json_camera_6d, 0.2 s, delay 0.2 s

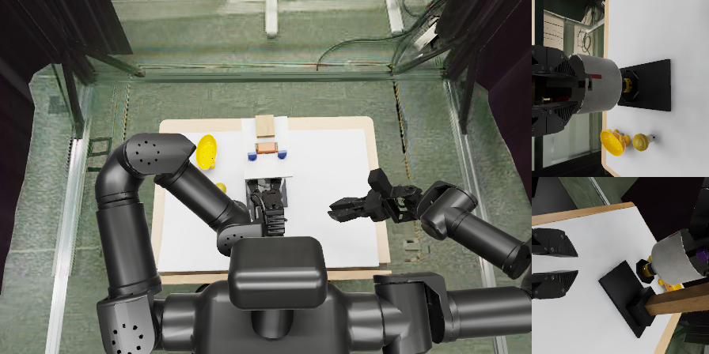R 206 104 1217, -74 18 64, 37 -70 62, 20. L -6 10 1121, -5 -44 90, -100 6 -3, 33. Camera 1334, 1 -34 -94
{"right": {"position": [0.206, 0.104, 1.217], "rotation": [-0.561, -0.694, -0.452, 0.365, -0.697, 0.617], "gripper": 0.020}, "left": {"position": [-0.006, 0.010, 1.121], "rotation": [0.037, 0.896, 0.442, -0.998, 0.055, -0.027], "gripper": 0.033}}

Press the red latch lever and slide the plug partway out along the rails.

{"right": {"position": [0.206, 0.103, 1.217], "rotation": [-0.559, -0.694, -0.453, 0.365, -0.697, 0.617], "gripper": 0.020}, "left": {"position": [-0.005, 0.021, 1.118], "rotation": [0.032, 0.896, 0.442, -0.998, 0.050, -0.031], "gripper": 0.022}}
